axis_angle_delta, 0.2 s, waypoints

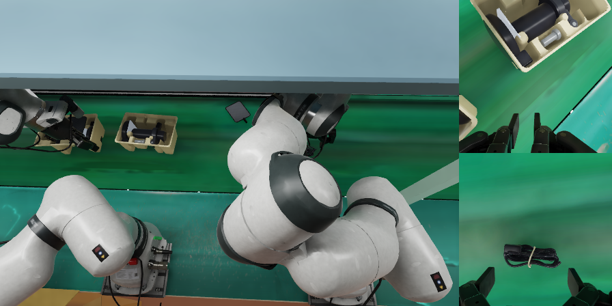R 372 -258 87, 0 0 -100, -12 -99 0, 89. L 310 529 145, 0 -35 -94, -64 -72 27, 23. Camera -106 -1 931, 46 4 -89, 4 -100 -3

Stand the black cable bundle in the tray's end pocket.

right position: 0.3 0.0 -1.8; rotation: 0.29 -0.93 0.22 0.2
left position: 0.0 0.0 0.0; gripper: 2.3
